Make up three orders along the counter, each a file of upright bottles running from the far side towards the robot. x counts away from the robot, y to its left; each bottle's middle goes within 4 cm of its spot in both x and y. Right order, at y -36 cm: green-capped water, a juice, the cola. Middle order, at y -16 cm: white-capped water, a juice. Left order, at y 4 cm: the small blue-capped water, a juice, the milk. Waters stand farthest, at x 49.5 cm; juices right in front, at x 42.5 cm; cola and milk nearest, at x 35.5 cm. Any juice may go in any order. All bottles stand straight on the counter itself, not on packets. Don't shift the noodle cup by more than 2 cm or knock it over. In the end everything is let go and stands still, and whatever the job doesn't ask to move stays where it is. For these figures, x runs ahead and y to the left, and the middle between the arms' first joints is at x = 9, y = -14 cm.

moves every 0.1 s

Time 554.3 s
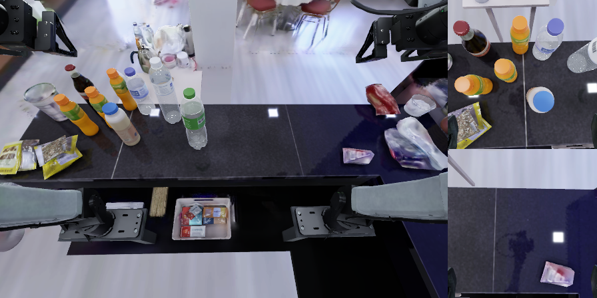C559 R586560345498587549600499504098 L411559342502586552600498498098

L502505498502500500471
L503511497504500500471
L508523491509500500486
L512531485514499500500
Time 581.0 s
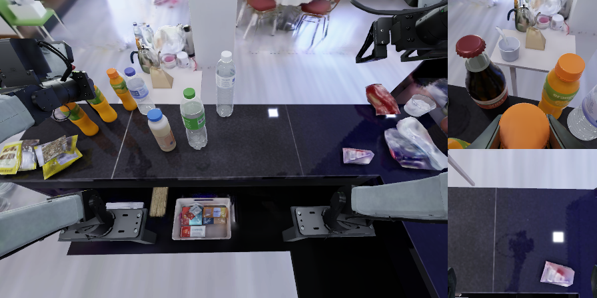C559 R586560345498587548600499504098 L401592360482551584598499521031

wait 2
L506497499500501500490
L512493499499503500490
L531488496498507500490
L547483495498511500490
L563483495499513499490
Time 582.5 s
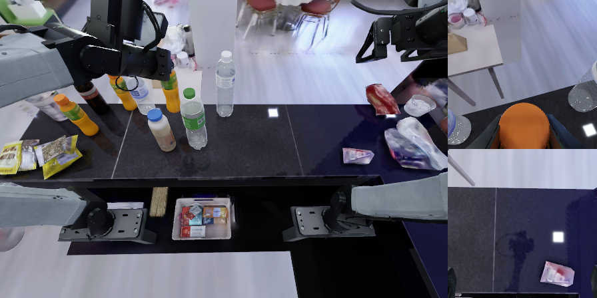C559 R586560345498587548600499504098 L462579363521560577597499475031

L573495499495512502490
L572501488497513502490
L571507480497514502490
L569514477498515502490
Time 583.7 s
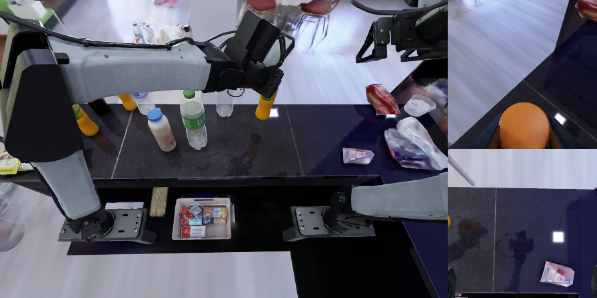C559 R586560345498587548600499504098 L535586360561553559570499428031

L567526494502521500490
L545538491500516502490
L527550489498512504490
L515542490498508504490
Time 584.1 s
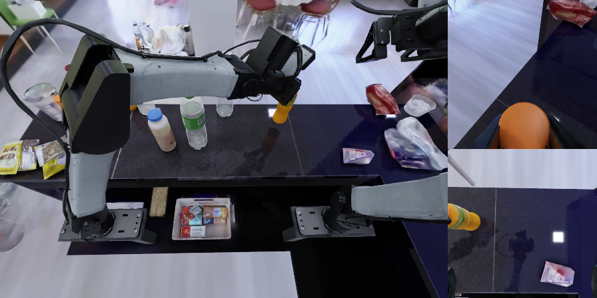C559 R586560345498587548600499504098 L552593361571550549557499418031

L511530493499505503490
L507523493499504503490
L505521492499504503490
L504522492498504503490
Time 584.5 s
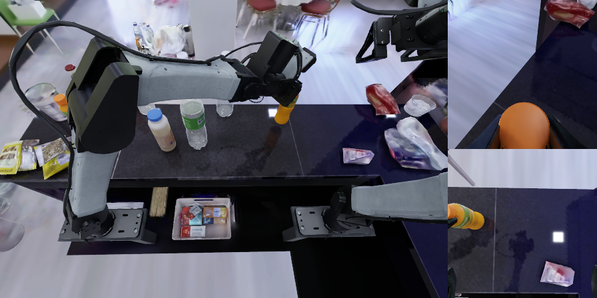C559 R586560345498587548600499504098 L553594361572549549556499417031

L504524492498503504490
L503525491497503504490
L503525492497503505490
L502523492498503504490
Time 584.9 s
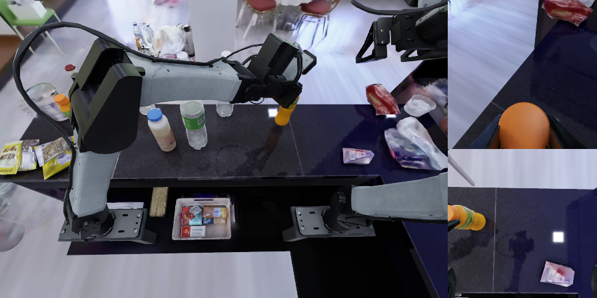C559 R586560345498587548600499504098 L554596360573549548555499416031

L501518494498502503490
L499511496
L499506498
L498503499
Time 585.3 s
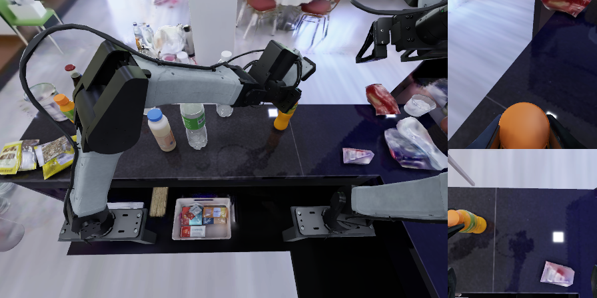C559 R586560345498587548600499504098 L555600359573551546554499416031

L499502500
hold
L500498500
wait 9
L500501501
L500503501
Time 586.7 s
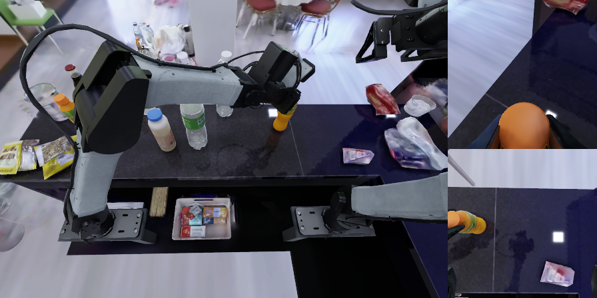C559 R586560345498587548600499504098 L555600359572552546554499416031

L500504501
L499506500
L499506500500500501532
L499505500500500501532
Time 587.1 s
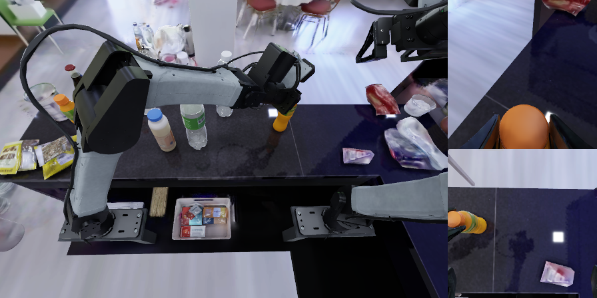C559 R586560345498587548600499504098 L555600359573551546554499416036

L499504500500500501526
L498507500
L498507500
L498507500
L498506500
L496499498
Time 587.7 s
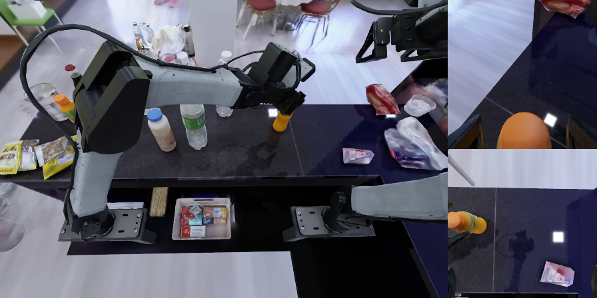C559 R586560345498587548600499504098 L555600359573551546554499416062

L493493496
L484479494499498501500
L475466493500497500500
L456453494500492500500
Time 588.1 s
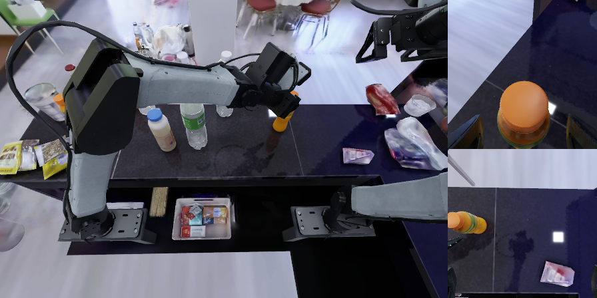C559 R586560345498587548600499504098 L549600356569557544554499416062

L442445497500487499500
R493501499501498501461 L428448501499482500508
R486502499501496501461 L420455505498479501508
R467504496503491501482 L414463509497477502500
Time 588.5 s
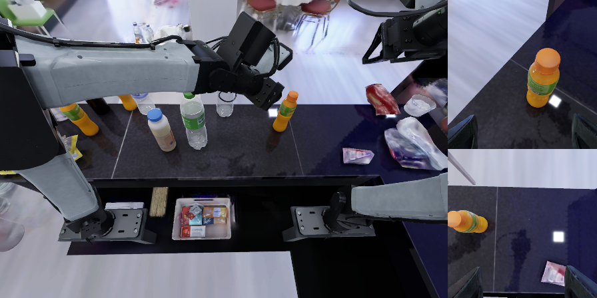C559 R584561345497588548600500507060 L528587351561562550563500423070

R449505494505486501500 L414466508497476501500
R434505489507483501500 L414466506497476501500
R428507488507483502500 L415466504497476501500
R425509488506483502500 L414467504497476500500
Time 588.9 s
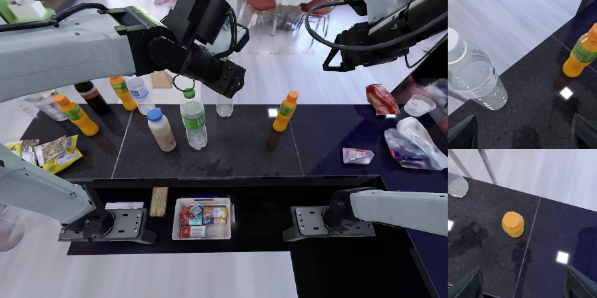C559 R559563343482583553594500533060 L501577350546568558578501437070

R426511488505484502500 L415470503497477500500
R428512489505485502500 L414475501497477500500
R429512489505485503500 L415478499496477500500
R428512490505484503500 L415480497496478500500
